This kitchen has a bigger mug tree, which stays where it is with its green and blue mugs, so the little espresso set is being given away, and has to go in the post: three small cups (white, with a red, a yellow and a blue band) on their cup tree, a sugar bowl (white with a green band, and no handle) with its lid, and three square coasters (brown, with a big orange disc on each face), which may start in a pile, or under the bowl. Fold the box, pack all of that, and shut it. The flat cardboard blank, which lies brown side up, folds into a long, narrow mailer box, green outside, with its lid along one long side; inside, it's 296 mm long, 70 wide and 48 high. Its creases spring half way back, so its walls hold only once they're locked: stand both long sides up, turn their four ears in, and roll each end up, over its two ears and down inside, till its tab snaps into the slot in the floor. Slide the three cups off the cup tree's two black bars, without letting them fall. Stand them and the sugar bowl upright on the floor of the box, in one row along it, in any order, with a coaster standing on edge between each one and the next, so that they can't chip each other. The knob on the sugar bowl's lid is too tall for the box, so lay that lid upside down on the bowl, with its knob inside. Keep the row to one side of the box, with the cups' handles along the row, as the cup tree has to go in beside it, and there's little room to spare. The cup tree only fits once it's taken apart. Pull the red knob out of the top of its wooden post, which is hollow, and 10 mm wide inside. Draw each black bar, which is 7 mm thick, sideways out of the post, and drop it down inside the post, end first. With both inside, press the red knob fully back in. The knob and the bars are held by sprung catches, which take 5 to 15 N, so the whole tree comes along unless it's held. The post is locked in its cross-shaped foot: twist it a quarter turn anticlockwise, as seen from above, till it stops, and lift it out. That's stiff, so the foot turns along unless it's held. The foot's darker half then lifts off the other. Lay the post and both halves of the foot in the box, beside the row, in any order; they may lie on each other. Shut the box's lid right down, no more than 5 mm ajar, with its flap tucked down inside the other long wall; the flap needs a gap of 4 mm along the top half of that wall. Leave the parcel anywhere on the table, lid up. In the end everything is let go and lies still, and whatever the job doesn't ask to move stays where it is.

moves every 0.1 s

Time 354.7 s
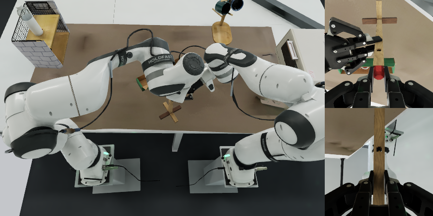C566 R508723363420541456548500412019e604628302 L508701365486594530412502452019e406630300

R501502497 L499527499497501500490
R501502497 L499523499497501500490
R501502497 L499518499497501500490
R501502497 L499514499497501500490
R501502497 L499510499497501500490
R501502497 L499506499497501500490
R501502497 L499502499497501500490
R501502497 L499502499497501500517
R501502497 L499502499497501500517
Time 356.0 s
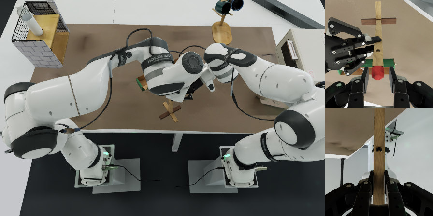C566 R508723363420541456548500412019e604628302 L508701365486595529412501452036e406630300

R501502497
R501502497
R501502497
R501502497
R501502497
R501502497 L502490497
R501502497 L503481494
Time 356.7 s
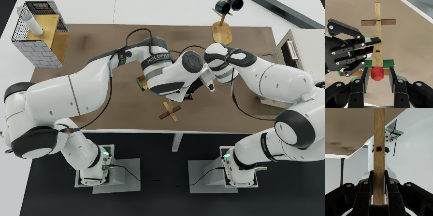C566 R508723363420541456548500412019e604628302 L508701364486595527412501453036e406630300

R501502497 L494485485
R501502497 L485493477501499501500
R501502497 L474505472502499501500
R501502497 L466514469504499501500
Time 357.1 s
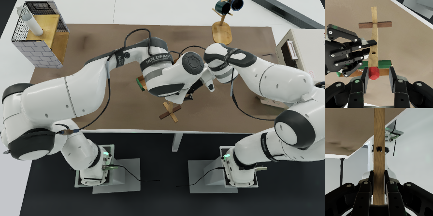C566 R508723362420541456548500412019e604628302 L507699361485595527412499453037e405630299

R502502499 L458522466504498501500
R504503502 L452529463504497502500
R506503505 L445536459503496503500
R508504508 L449536463502495505500
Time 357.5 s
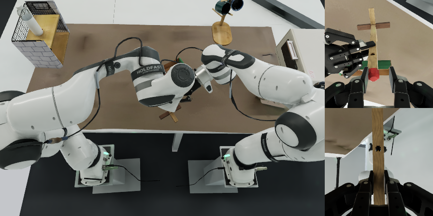C566 R505722359421541454551500414019e604628301 L503699355490594532410506457037e396630293

R511505512500503498490 L444542461501494506500
R514507515500504498490 L448541466499493507500
R517508517500504498490 L444551462498493509500
R519508520501505497490 L447550465497492509500
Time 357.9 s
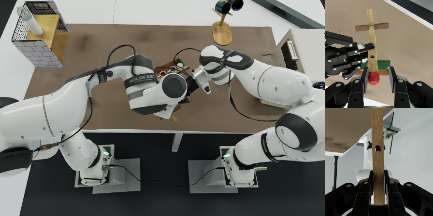C566 R503721356422540452552500415019e604628301 L500701352493593536410509458037e391631289

R521509521501505497490 L449548468497492510500
R522509523501505497490 L450547471496492510500
R523509524501505497490 L452547473495492511500
R523510524501506497490 L452547473495492511500
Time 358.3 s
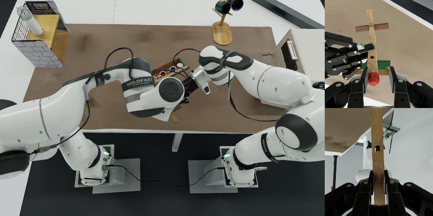C566 R503721356422540452553501415019e604628301 L499701351494593537410511458037e389632287

R523510524501506497490 L452547474495492511500
R523510524501506497490 L452547474495492511500
R523510524501506497490 L452547474495492511500
R523510524501506497490 L452547474495492511500
R523510525501506497490 L452547474495492511500
R523510525501506497490 L452547474495492511500
R523510525501506497490 L452547474495492511500
R523510525501506497490 L453547474495492511500
R523510525501506497490 L500500500500500500500
R523510525501506497490
R523510524501506497490 L500500500
R520509519501504497490 L497501499
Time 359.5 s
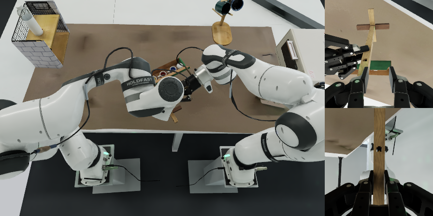C566 R506722361420541456548500412019e604628301 L500700351495593537410512458037e389632287

R512505508
R505503502
R504502501
R504502501
R504502501
R504502501
R504502501
R504502501
R504502501
R504502501
R504502501
R504502501 L503511490501500501500
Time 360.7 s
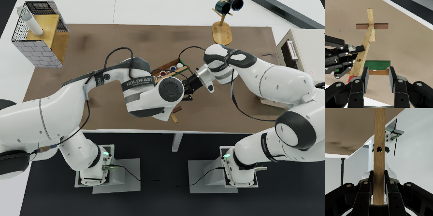C566 R508723362420541457547500412019e604628301 L499701351494593537410511458037e389632287

R505502501501499499490 L505522480501499502500
R505502500 L507532472502499503500
R506502500500499500490 L507539469502497503500
R506502500 L508541469503496502500
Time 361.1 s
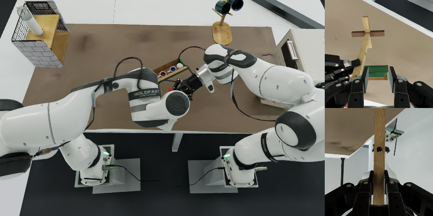C566 R508723362420541457547500412019e604628301 L501708343490592538409507459037e392632287

R507502500 L509540472503496501500
R507502500500499501490 L512542477503497500500
R507502499 L514543482504497500500
R507502499499499501490 L515543487504497500500
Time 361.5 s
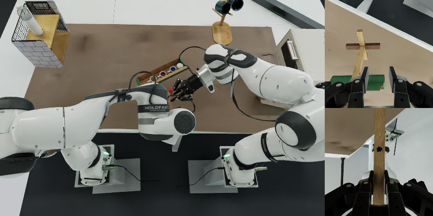C566 R508723362420541457547500412019e604628301 L503720334486592537409504458037e397631289

R507502499 L518544494505498500506
R507502499499499502490 L520545499505498501506
R507502499 L521546503505498501505
R507502499 L522547509505498501500
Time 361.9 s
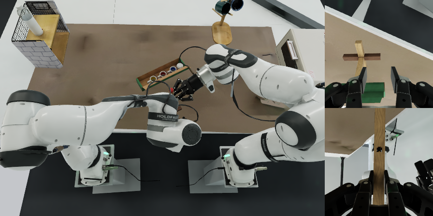C566 R508723362419540457548500412019e604628302 L507733331483590539410501457042e406630294

R506502499 L524547514505498500500
R506502499 L524542516504498500500
R506502499 L523539523504497500500
R506502499 L522536529504497500500
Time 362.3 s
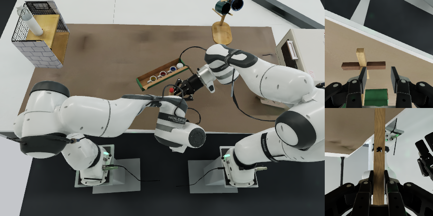C566 R508723362419540457548501412019e604628302 L511746335479588542410499456042e418631303

R506502499 L520534532504498500500
R506502499 L519534534503498500500
R506502499 L517531534503498499500
R505502499 L515528532503498499500
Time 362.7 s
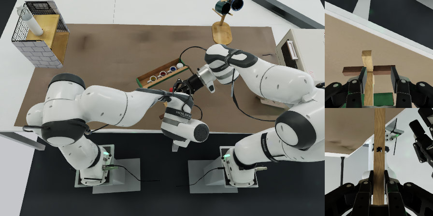C566 R508723362419540457548501412019e604628302 L513755344475587542411497455042e427634311

R505502499 L513519524503499498500
R505502499 L510517519503499497500
R505502499 L508515516504499497500
R505502499 L507511513504499497500
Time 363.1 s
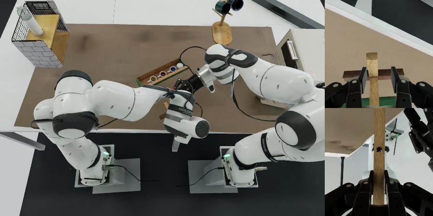C566 R509723362419540457548501412019e604628302 L514760348474587542411496454042e431636316

R505502499 L506511512504500497500
R505502499 L506511512503500496500
R505502499 L506511512503500496500
R505502499 L505509511503499496500
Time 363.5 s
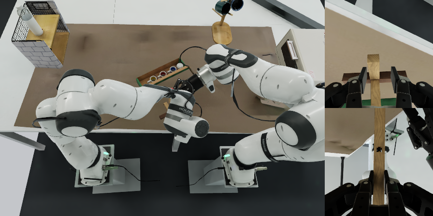C566 R509723362419540457548501412019e605628302 L514763350474587543411496454042e432637318

R505502499 L504510510503499496500
R505502499 L504510510503500496500
R505502499 L503511510503500496500
R505502499 L502511510503500496500
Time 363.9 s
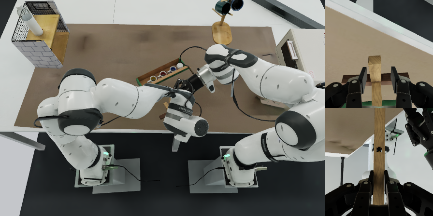C566 R509723362419540457548501412019e605628302 L514765351474587542411496454042e433638319

R505502499 L502509509503500496500
R505502499 L502507507503500497500
R505502499 L502505506503500497500
R505502499 L502504506503500496500
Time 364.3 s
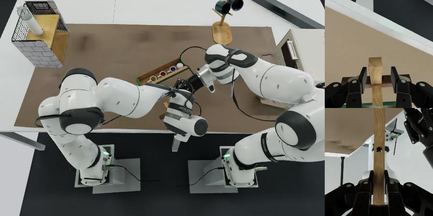C566 R509723362419540457548501412019e605628302 L514766352474587542411496454042e434638319

R505502499 L502504506504500496500
R505502499 L502503506504500496500
R505502499 L500504504503500497500
R505502499 L500503502
